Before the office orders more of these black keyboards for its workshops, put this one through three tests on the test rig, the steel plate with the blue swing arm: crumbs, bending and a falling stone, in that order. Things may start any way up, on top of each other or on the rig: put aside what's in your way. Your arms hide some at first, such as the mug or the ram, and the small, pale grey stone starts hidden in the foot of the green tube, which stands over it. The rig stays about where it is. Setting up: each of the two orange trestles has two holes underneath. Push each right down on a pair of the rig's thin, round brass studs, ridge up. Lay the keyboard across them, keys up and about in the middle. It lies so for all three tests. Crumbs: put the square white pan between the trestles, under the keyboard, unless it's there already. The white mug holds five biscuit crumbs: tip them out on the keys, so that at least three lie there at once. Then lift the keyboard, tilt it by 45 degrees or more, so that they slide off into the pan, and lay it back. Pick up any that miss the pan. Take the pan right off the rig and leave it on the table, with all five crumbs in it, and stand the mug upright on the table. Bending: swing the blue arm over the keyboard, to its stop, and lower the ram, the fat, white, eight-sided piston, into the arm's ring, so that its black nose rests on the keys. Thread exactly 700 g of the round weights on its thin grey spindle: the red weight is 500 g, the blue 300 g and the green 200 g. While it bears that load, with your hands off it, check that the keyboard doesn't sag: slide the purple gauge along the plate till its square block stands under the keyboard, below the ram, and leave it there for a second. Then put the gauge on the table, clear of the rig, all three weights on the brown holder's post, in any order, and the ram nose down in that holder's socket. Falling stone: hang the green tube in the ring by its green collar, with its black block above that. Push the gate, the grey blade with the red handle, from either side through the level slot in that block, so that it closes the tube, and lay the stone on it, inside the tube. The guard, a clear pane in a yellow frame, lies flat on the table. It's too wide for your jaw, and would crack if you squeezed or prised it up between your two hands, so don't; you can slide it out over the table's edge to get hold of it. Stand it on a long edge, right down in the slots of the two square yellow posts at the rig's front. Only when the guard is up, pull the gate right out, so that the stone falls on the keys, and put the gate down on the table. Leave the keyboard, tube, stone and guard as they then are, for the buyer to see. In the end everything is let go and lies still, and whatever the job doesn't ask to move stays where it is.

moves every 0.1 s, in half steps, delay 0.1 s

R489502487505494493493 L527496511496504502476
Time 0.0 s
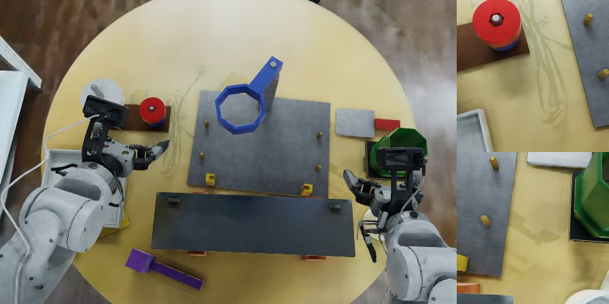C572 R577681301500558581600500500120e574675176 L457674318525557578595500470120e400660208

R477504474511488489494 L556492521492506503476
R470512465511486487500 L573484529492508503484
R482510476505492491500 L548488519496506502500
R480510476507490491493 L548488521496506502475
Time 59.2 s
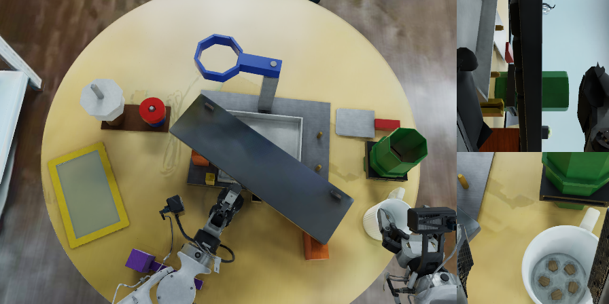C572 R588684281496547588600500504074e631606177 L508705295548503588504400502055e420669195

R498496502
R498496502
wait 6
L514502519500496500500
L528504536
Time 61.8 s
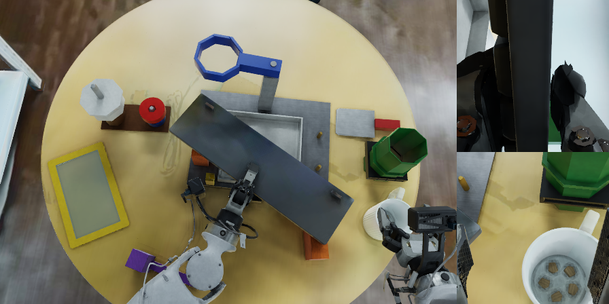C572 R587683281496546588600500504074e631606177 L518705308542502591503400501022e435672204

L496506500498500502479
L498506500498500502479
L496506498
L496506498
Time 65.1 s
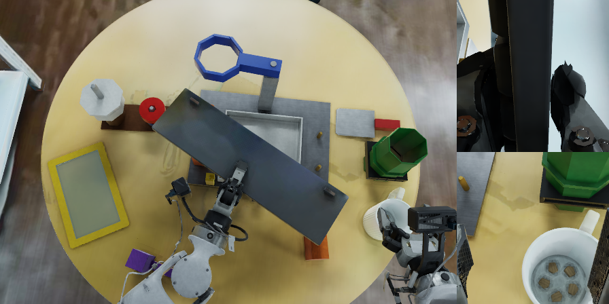C572 R587683281496546588600500504074e631606177 L509692305539503592504400501022e425671197

L450486485
L448490485498494502490
L438488482498492502490
L446492485498494502490
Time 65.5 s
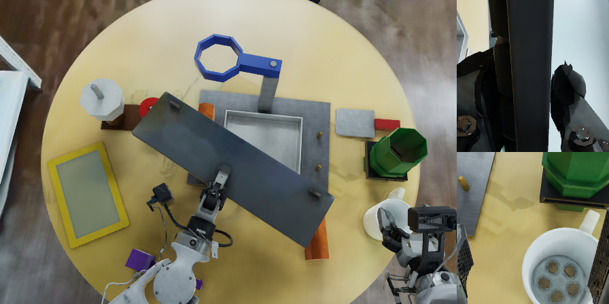C572 R587683281496546588600500504074e631606177 L498688302534503594503400502022e418668192

L448494483498496500490e472484464
L438494480498494500490e468478459
L444498485498494502490
L448500485498494502490
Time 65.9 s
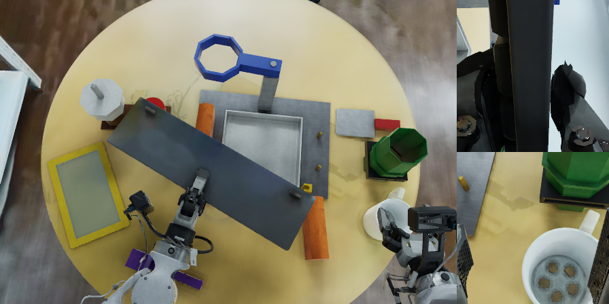C572 R587683281496546588600500504074e631606177 L488686299531503595504400502022e412665186

L448500483500494500490
L446502485
L469504491
L473502493498498502490
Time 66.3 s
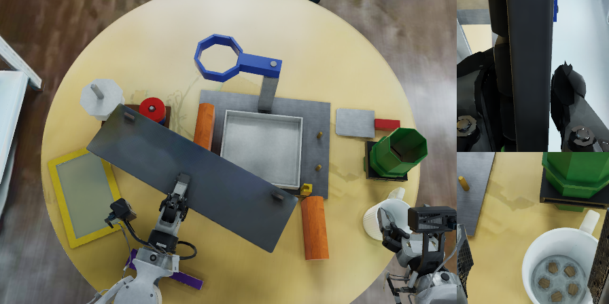C572 R587683281496546588600500504074e631606177 L480686296528503596503400502022e407661182

L473500491498496500490
L471500491
L477502492
L479502494
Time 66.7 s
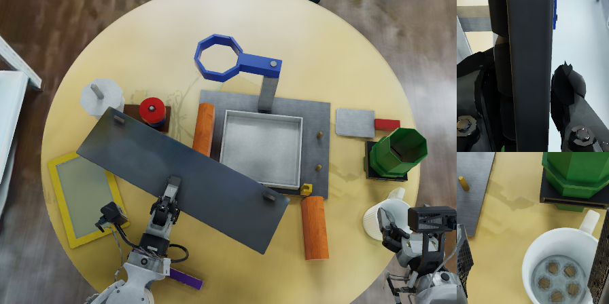C572 R587683281496546588600500504074e631606177 L475685295527503596503400503022e404659180

L482502496500498502490
L484502496e499494488
L484502496
L485502495
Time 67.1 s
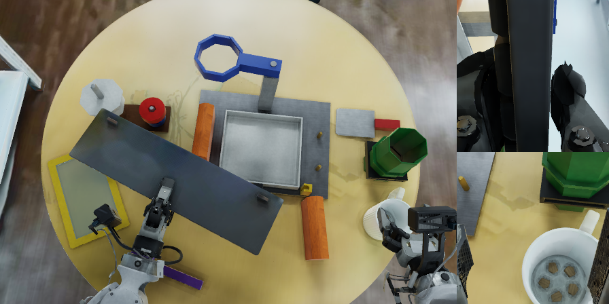C572 R587683281496546588600500504074e631606177 L472685294526503597504400502022e403658179

L492502497
L496504498
L496502498
L496502498
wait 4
R494504501498498500500e500504500
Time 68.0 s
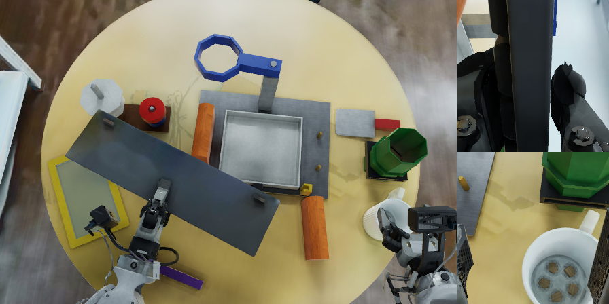C572 R587683281496546588600500504074e631607177 L471686294526504597504400503022e402657178

R476510500498494502500e500518500
R452516499498490504500e498538498
R431524497497486506500e496558496
R415524498495484509500e489574493
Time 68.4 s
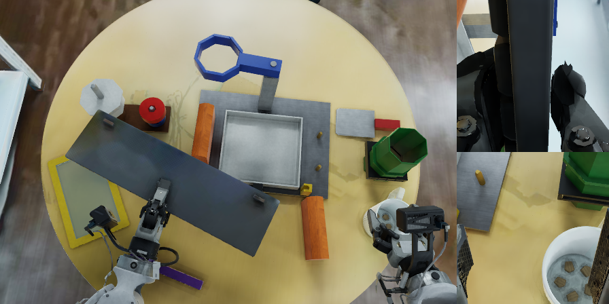C572 R581685281490548587599502510074e631612176 L471686294526504597504400503022e402657178

R407524499495484509500e483590490
R407522497497486506500e472600485
R411520496496490504500e462604482
R422516499496494502500e452606479
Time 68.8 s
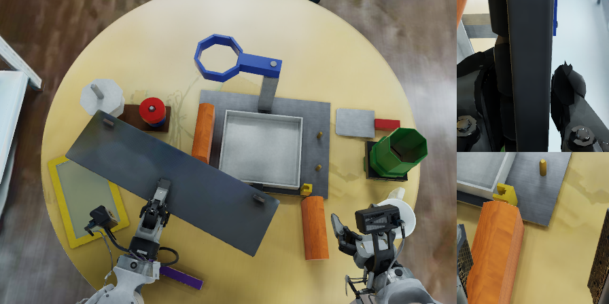C572 R563690280479550584598505521074e626629174 L471686294526504597504400503022e402657178

R434514502496498500500e439604474
R450512503496504500500e431598470
R468512501494510499500e425588467
R484514500492514497500e419578468
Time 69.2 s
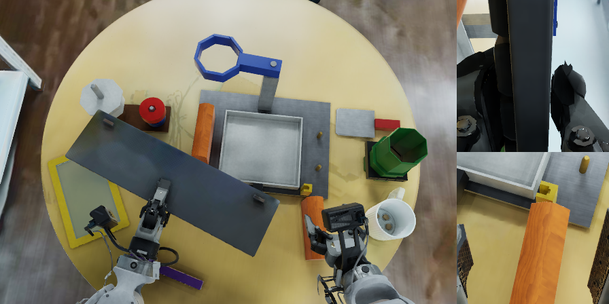C572 R551693281480554582598504522074e614649169 L471686294526504597504400503022e402657178

R496516498490516497500e419568470
R506516495490518497500e421556471
R513518493490520497500e427544475
R515518491488518497500e438532480
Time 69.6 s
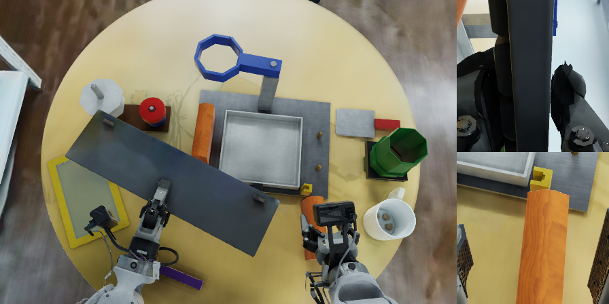C572 R551697280492560579600501509074e598662163 L471686294526504597504400503022e402657178

R513514491490514499500e454522486
R508508495496508500500e473512491
R504504498e487504495
R502502498
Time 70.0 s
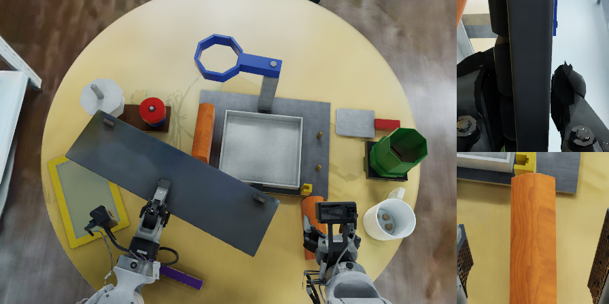C572 R553698279497564577600501503074e591666161 L471686294526504597504400503022e402657178

hold
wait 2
R500532500
R500558502498500498500
R500562498
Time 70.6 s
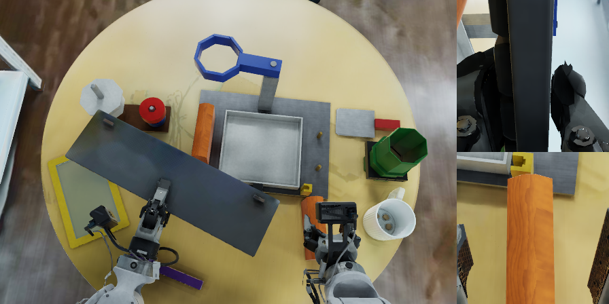C572 R554704279498564577600500502074e590666160 L471686294526504597504400503022e402657178

R498550500
R498542500
R498540498
R498530498
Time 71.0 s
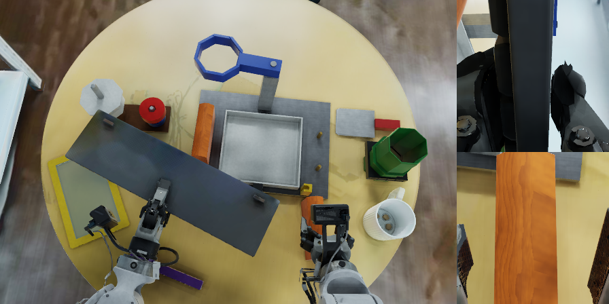C572 R554711280499564577600500502074e589667160 L471686294526504597504400503022e402657178

R498524498
R496520498
R496518498
R496518498
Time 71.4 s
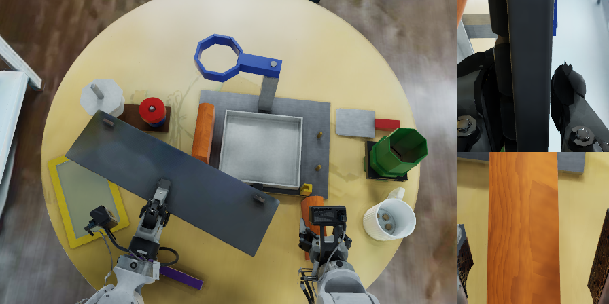C572 R554715280499564577600500502074e588667160 L471686294526504597504400503022e402657178

R496516498
R496516498
R498512500
R498512498498500500460
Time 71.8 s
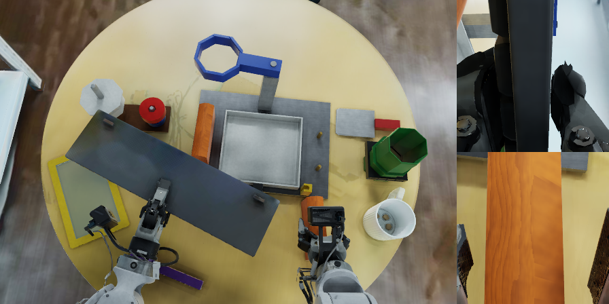C572 R554717280498563577600500502074e587667160 L471686294526504597504400503022e402657178

R497512494498500500460
R497512494496500500460
R501512494496500500460
R501512494496500500460
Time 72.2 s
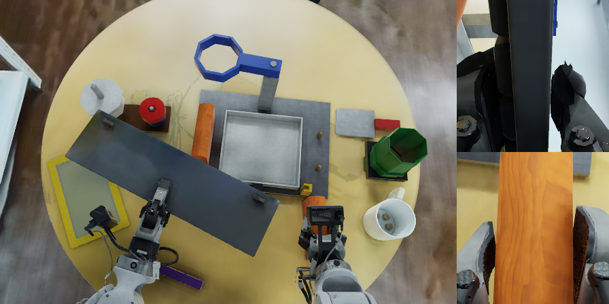C572 R553717280498563578600500502044e587667160 L471686294526504597504400503022e402657178

R501512492496500500460
R501512492
R501512492
R501512492
R501512492
R501512492
R501512492
R501512492
R501512492
R501480492
R501448492
R500408504
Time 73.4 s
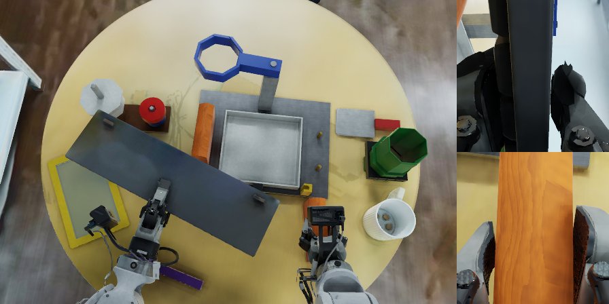C572 R553716279498566575600500502044e588667161 L471686294526504597504400503022e402657178

R501386514
R506416544506502499490
R511454569506504499490
R514476579504506500490
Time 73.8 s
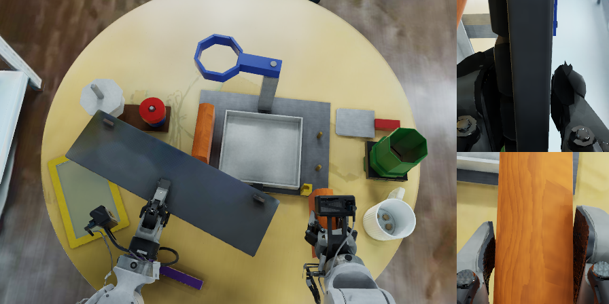C572 R555700285499566575600500501044e589668167 L471686294526504597504400503022e402657178

R505482550
R505488550504502500490
R506496562502504500490
R511494577502506500490
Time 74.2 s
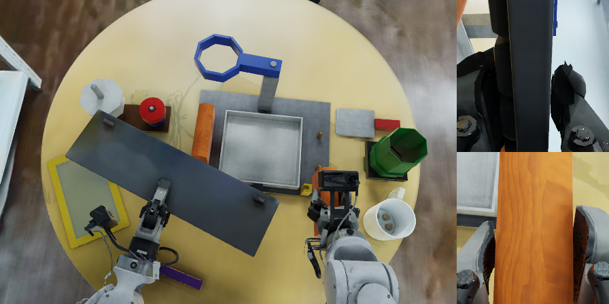C572 R556699294501565576600500498044e587671176 L471686294526504597504400503022e402657178

R505492556
R507494556502504500490
R506500564
R509498577502504500490
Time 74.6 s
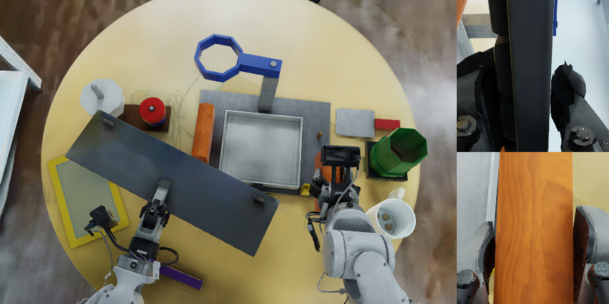C572 R558699306504565576600500495044e584673186 L471686294526504597504400503022e402657178

R505494554
R505500554502504500490
R506508558
R508508560502504500490
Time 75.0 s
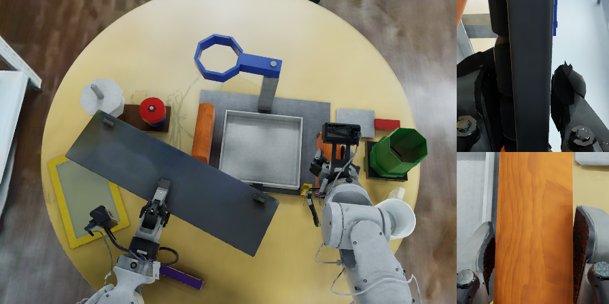C572 R560701319506565576600500492044e581673197 L471686294526504597504400503022e402657178

R505504550
R501502532
R500506524
R500512520502502500490
